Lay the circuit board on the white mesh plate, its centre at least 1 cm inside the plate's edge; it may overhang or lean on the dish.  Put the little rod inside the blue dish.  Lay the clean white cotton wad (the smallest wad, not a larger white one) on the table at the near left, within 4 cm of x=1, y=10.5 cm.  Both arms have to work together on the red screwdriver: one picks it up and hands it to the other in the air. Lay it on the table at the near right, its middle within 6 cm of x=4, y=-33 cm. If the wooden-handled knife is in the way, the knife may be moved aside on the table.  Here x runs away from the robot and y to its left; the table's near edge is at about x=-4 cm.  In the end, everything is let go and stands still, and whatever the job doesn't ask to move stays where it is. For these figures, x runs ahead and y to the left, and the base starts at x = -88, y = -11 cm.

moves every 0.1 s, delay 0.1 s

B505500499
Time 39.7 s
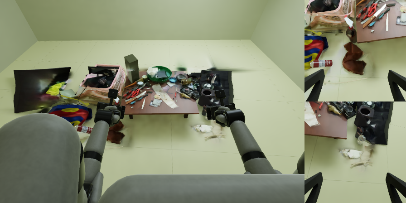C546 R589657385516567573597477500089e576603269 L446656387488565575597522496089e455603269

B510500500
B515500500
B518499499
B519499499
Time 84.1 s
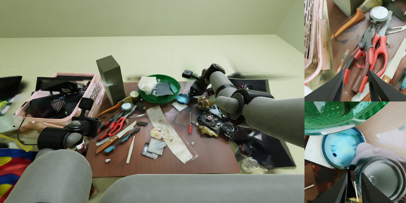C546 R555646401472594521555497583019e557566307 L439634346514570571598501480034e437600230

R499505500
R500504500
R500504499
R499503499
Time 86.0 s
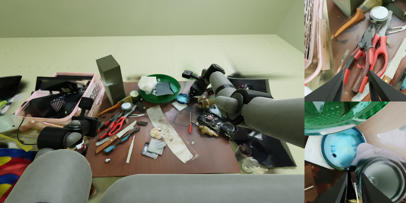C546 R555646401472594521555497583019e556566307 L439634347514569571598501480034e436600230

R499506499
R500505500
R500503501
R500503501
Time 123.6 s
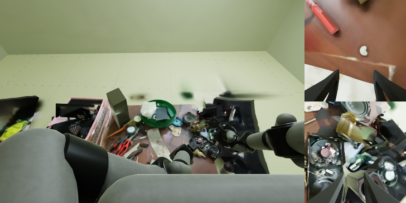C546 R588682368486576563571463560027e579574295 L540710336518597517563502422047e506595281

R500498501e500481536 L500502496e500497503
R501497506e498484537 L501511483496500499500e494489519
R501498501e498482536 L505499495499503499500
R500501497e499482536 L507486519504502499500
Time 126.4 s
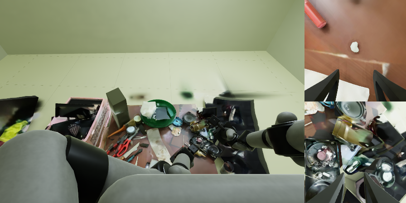C546 R588681370486575565571462559027e579573296 L539712332518597514564500423047e505595281

R501501496e500482535 L514485517504501497500
Re500482536 L506495505
R501498502e499482537 L498500502e507503490
R501496510e498485537 L495499512e518510471
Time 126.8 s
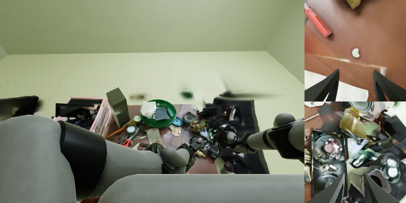C546 R589682366486577562571464560027e579572295 L542709336519597517563501423047e503591288

Re498482536 L504498499e514506475
R500503494e499482535 L516502482496501496500
R500501497e500482536 L506500492497501498500
Re500482536 L501499498
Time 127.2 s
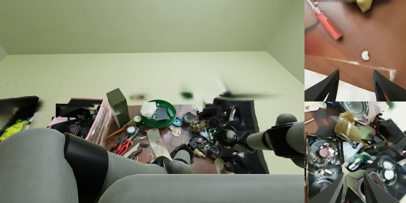C546 R589682368487576564571463560027e579574295 L542710337520596518563502423047e506594282

Re499482536 L498497506e507500494
R500496509e498485537 L496497514503501501500e518508474
R497495509e497485536 L504498505e521513463
R501501496e499482535 L518500483497500496500e508509476
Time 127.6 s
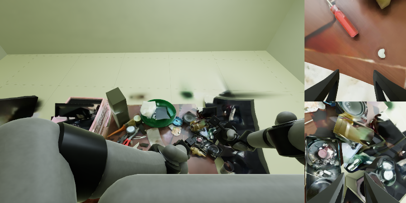C546 R589680369487575564571462559027e579572296 L536708342515597521563507423047e505590288

R501503493e500483535 L508506479495500498500
R502500498e500482536 L495505491
R502499501e500482536
R502496507e498483537 L500495513503502500500e511505484
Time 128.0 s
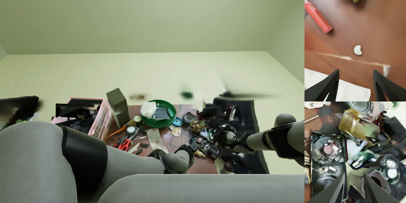C546 R589683365486578561571464561027e579573295 L542710333519597515564499423047e504593285

R500496511503500500500e497486536 L498497519504501500500e522512463
Re497483535 L504501495e517513463
R500504491e499482534 L513506474495500496500e506508478
R501501496e499482535 L502508481496500499500
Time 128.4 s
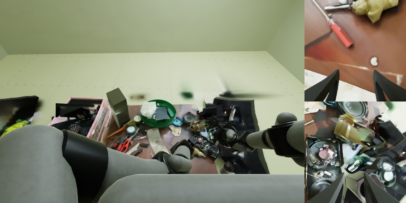C546 R589682368486576564571463560027e579573296 L542707341519596521563504423047e506593284

R502498500e500481536 L499502495
R501498502e500482536 L502496504e502499498
R500496509e497485537 L501494514503502500500e513506480
Re498483535 L502498501e511504482
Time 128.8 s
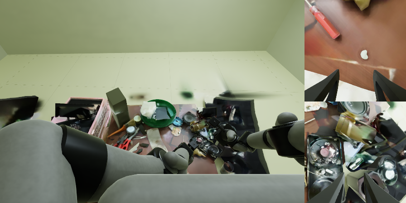C546 R589681369487576564571463560027e580573295 L540708340518596520563505422047e504592286

R499502495e499483535 L510504482496501498500
Re499482536 L505501493
Re499482536 L503499499
Re499483536 Le504497500
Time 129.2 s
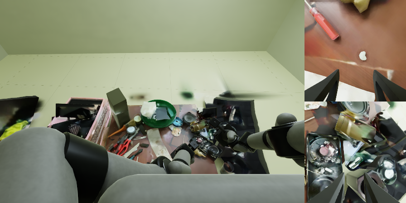C546 R589683367487577562571463560027e579573295 L543709337520596518564501423047e506594282

R499497506e498484537 L494499506e512501489
R501498503e499483536 L503499499
R500501498e499483535 L514499491498501496500
R499501498e499483535 L507498498
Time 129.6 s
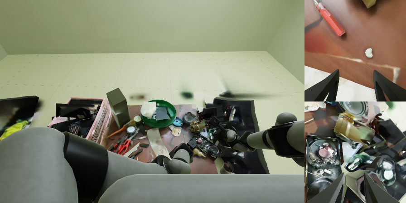C546 R589682368487576564571462560027e579573296 L540709338517597519564504423047e506594282

Re499483536 L497496510e508502489
R500496510503500500500e497485537 L496497516503502501500e520510469
R500497502 L501491495e493486513
R501502494 L506489472495499496500e468471542
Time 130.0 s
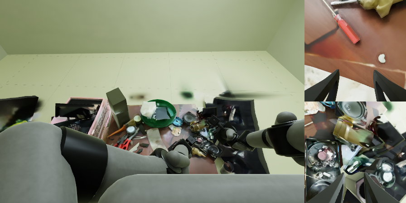C546 R588681370486575564571462559027e579573296 L540707341518596521563505422047e504590288

R501501497 L487474491e456463551
R501500499 L477460521506501502500
L480463518505503501500
R501501498 L489481504e481483510
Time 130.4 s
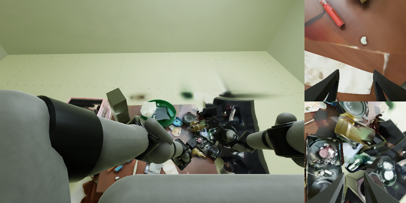C546 R589682368487576564571462560027e579573295 L537699335519597517563502422047e492580302

R497499499 L493494501e490496500
R494498501 L499498502
R496498501 L503498500
R496498501e495501500 L502498500
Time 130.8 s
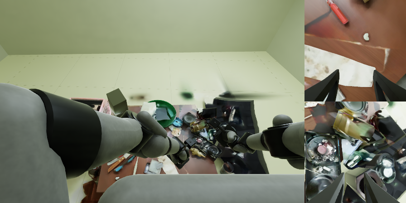C547 R586685365488577563571462560027e573576292 L530700332519597517563501423047e484579301

R497498501e495501500 L502498500
R497497503 L503498500
R497497503 L503498500
R498497503 L503498500
